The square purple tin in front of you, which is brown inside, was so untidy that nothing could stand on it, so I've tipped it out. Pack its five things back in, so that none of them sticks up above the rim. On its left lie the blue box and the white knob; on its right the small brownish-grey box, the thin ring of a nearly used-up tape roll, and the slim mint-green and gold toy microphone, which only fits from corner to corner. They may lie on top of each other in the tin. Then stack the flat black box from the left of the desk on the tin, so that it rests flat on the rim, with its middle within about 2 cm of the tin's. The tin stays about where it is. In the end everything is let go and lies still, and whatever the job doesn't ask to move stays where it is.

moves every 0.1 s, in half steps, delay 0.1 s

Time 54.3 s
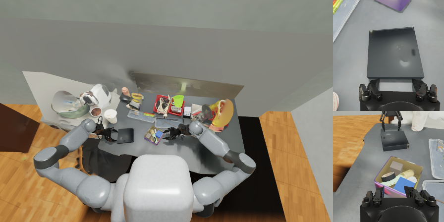C563 R501796346427569501502500600048e615722278 L405816348550587502505500400075e360698276

R535506512500506494500
R525498513
R517496515
R511498509
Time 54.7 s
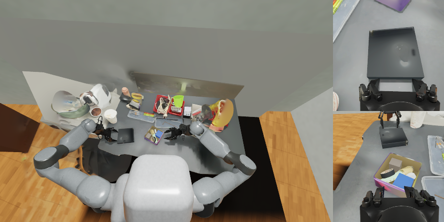C563 R504797346429570502503500600048e615723276 L405816348550587502505500400075e360698276

R506500506
R504500504
hold
hold
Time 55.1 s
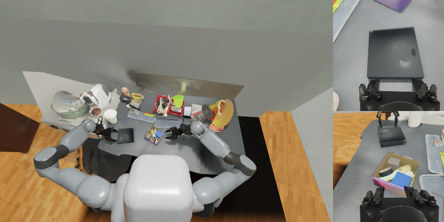C563 R505797347429570503504500600048e615723276 L405816348550587502505500400075e360698276

hold
R470502504500498502460
R440506506500496502460
R418504505500492504470
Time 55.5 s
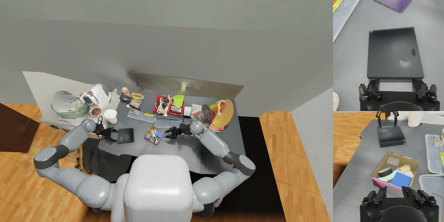C563 R501798348429570503504500600018e613725277 L405816348550587502505500400075e360698276

R442502502500494504488
R444502503500494504500
R434506506500494502500
R416506505498492504500
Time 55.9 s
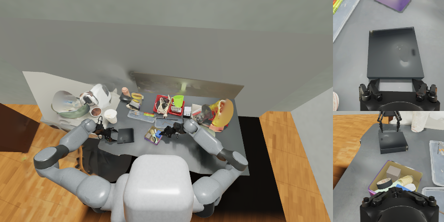C563 R491799349428569500500500600002e608729282 L405816348550587502505500400075e360698276

R440502502500494504500
R444502501500494504500
R434504504500494502500
R420504503500492504500
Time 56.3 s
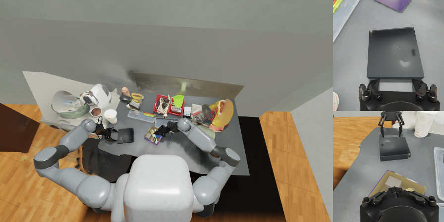C563 R478800350427568497496500600002e598734289 L405816348550587502505500400075e360698276

R418502503500492504500
R420506505500492504500
R438502502500494504500
R440502502500494502500
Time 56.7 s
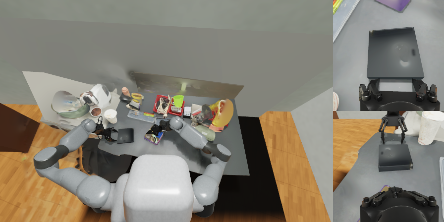C563 R464801351425566494492500600002e588737295 L405816348550587502505500400075e360698276

R434504504500494502500
R430502502500494504500
R434504500500494504500
R446510501500494502500
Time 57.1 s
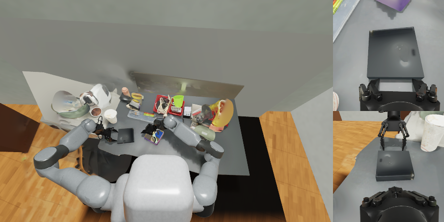C563 R454803352424565492489500599002e580739299 L405816348550587502505500400075e360698276

R452514499500494502500
R458526499
R462534496
R470528496
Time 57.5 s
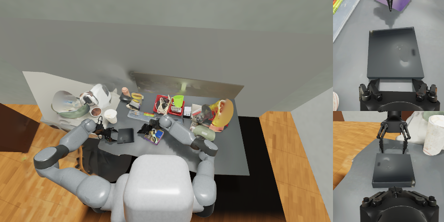C563 R446807353424564490487499599002e573740302 L405816348550587502505500400075e360698276

R480526493
R486524495
R490524495e486498507
R490520495e489496509
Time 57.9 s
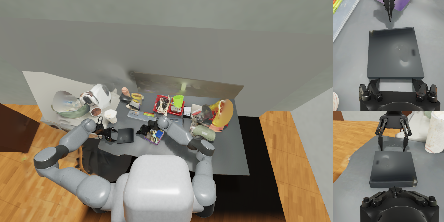C563 R443812353424564490487500599002e568742302 L405816348550587502505500400075e360698276

R492514498
R492510498
R492508498
R492508496
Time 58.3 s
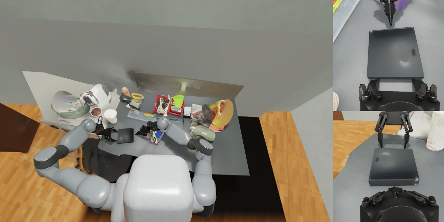C563 R442815353424564490487500599002e567742303 L405816348550587502505500400075e360698276

R492510496
R492510494
R494506496
R496502496
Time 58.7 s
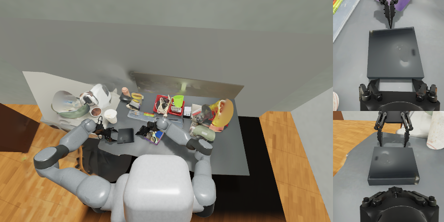C563 R442816353424564490487500599002e566742303 L405816348550587502505500400075e360698276

R496500496
R496500496
R496500496
R496500496
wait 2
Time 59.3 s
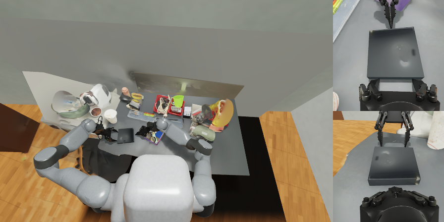C563 R441817353424564490486500599002e566742303 L405816348550587502505500400075e360698276

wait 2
R490500499 L506500500
R482500497 L512500501
R478500497 L510500499
R476500495 L508498500
R482498495500498502505 L508498500
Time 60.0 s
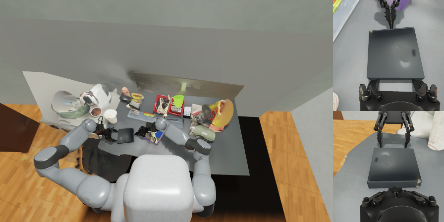C563 R439817353424565490487500599001e564742303 L405816348549587502506500400075e360698276

R486496495500498502505 L510498499
R490496495498498502505 L512496499
R490496495498498500505 L512496499
R490488495500498500505 L512488499
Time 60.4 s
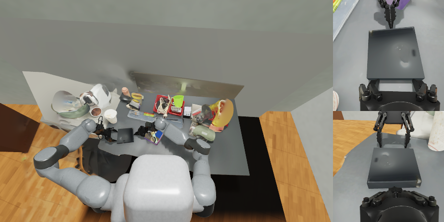C563 R438817353424564490486500599001e563742303 L405816348548587502506500400075e360698276

R490478495500500502505 L512478499
R490450495 L512452499
R492424496 L514430503
R492408502e525470519 L514418507
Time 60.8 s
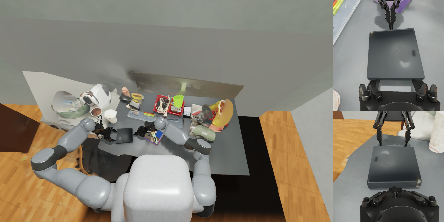C563 R438811352425565490487501599001e565741304 L405809347548588502506499400075e358695273

R492408500e523468521 L514418505
R492440498 L514450503
R492472498 L514482503e497504490
R492488494 L514496499
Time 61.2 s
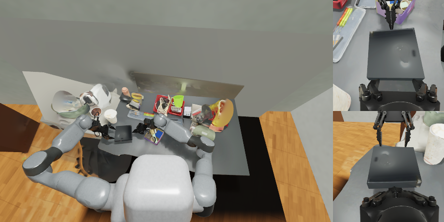C563 R438801353425565490487500599002e568737307 L405799348548587503506500400075e356692270

R492488494 L514496499
R492488494 L512496497
R492488494 L512496497
R492488494 L512496499
R492488494 L512496499
R492488494 L512496499
R492488494 L512496499
R492490494 L512496499
R492490494 L512496499
R492488494 L512496499
R492488494 L512498499
R522490495 L540498500
R552490497 L570498500
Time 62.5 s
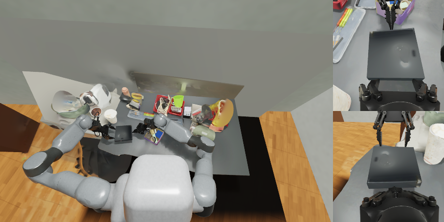C563 R439801352424565490487500599002e570737306 L406799348548588503506500400076e357693269

R560492500 L580496503
R562494498 L582494501
R564492498 L584494501
R560494498 L580496501
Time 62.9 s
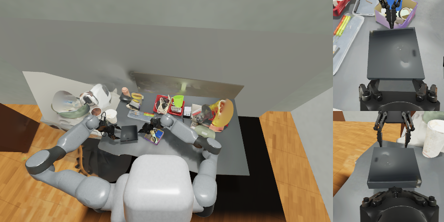C563 R451800353424565490486500599002e579735304 L418799348548588503506499400076e358694272

R560494498 L580494501e511522517
R564492498 L584494501e513526519
R560492498 L580494501
R560492498 L580494501
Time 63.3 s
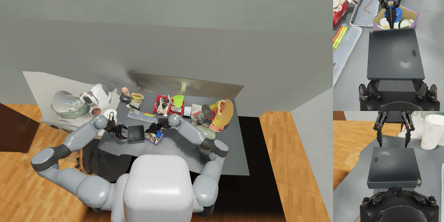C563 R466800353424565490486500599002e589733299 L434799349548588503506500400076e360698277

R564492496 L584496501
R560494498 L578496501
R558492498 L578494501
R562492498 L582494501
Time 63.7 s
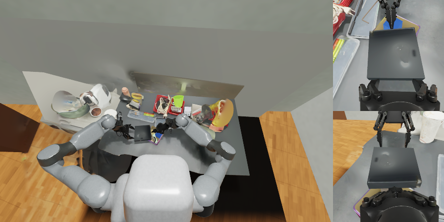C563 R478801354424565490486500599002e596730296 L445799349548588502506500400076e363701281

R558492496 L578494499e522530525
R558494496 L578494499e523532523
R562494496 L582494499
R558494498 L578494501
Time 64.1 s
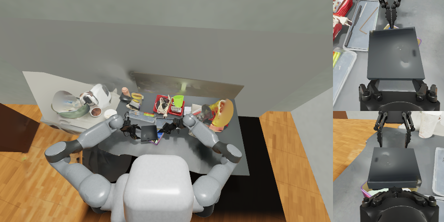C563 R492800354424565490486499599002e602727292 L459800350548588502506499400076e367705287

R534506498 L552504501
R512516497 L530516500
R498516496 L518518499
R492512494 L512514497
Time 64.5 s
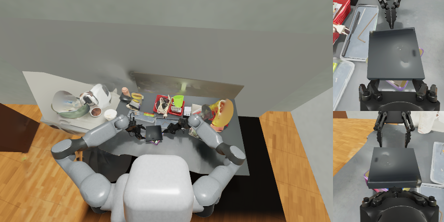C563 R500803354424565490487500599002e606726289 L467802350549587503506500400076e371708290

R496504496 L500506498
R504500498 L494502498
R516490501500498502540 L480492497500500498513
R528482504500500500540 L468486498500500500513
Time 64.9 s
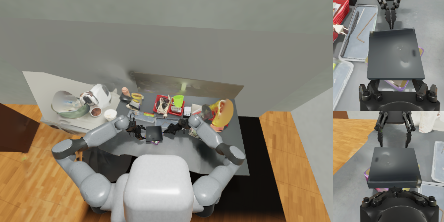C563 R500803353424563488485500599012e606725289 L465802349550587502505500400079e370708289

R539450512500502498540 L462450500500500500509
R545418513500502498540 L460418502
R545402517502502500540 L460404506
R547402517504502500534 L462406502
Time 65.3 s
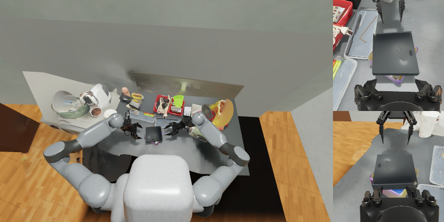C563 R506790354423563488485501599071e610721287 L459788349550586502504499400088e365702285

R531442514502502498519 L476446501
R517480511502502498507 L490484503
R506500502 L496504496
R506502502 L494504498
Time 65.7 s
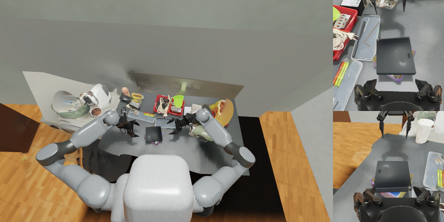C563 R509782355424563489485500599088e613717286 L456781349550586503504500400088e363699283

R508502504 L492504498
R508502504 L492506498
R506502504 L494504500
R504502502 L496502500
hold
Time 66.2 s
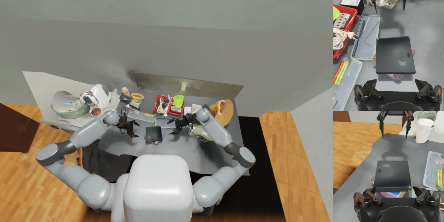C563 R510782355424564489485500599088e613717286 L456781349550586502505500400088e363698283

hold
hold
hold
hold
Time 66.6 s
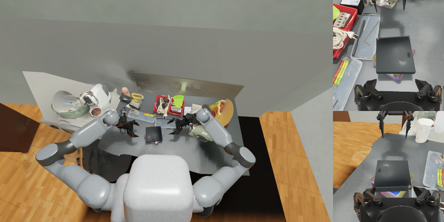C563 R510782355424564489485500599088e613717286 L456781349550587502505500400088e363698282

hold
hold
hold
hold
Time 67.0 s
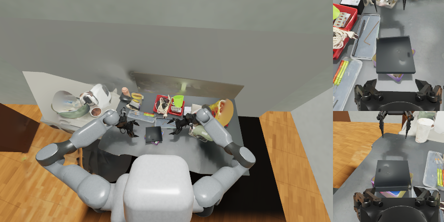C563 R510782355424564489485500599088e613717286 L456781349550587502505500400088e363698282

hold
hold
hold
hold
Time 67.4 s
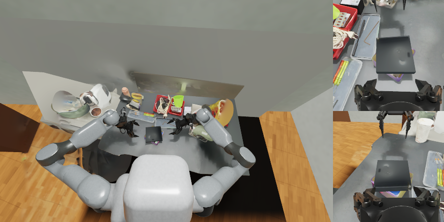C563 R510782355424564489485500599088e613717286 L456781349550587502505500400088e363698282

done
